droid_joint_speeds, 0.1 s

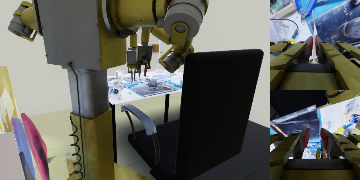R joints -43 106 -155 90 31 -107 36, 460 -28 145, 20 17 -96, -67 74 -1, 30. L joints -145 -115 146 -54 -33 104 -95, 496 64 97, 1 1 -100, 55 -83 -1, 7. Camera -509 -525 384, 83 47 -31, 50 -87 0

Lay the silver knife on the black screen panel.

[-0.14, 0.08, -0.19, -0.04, -0.19, 0.14, 0.02, 0.64, -0.07, 0.01, 0.03, 0.12, -0.05, -0.07, -0.24, 0.99]
